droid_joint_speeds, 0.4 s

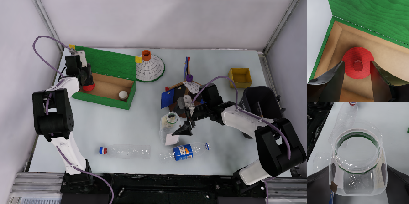R joints 25 88 45 -7 -69 -48, 220 -35 136, -19 94 -28, 98 20 0, 77. L joints 9 110 69 -2 -1 0, 484 379 77, 73 11 -67, 15 -99 -1, 37. Camera -180 27 983, 51 2 -86, 2 -100 -1

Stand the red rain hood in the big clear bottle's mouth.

[0.00, 0.00, 0.00, 0.00, 0.00, 0.00, 0.59, 0.00, 0.01, 0.01, -0.01, 0.00, 0.00, 0.61]
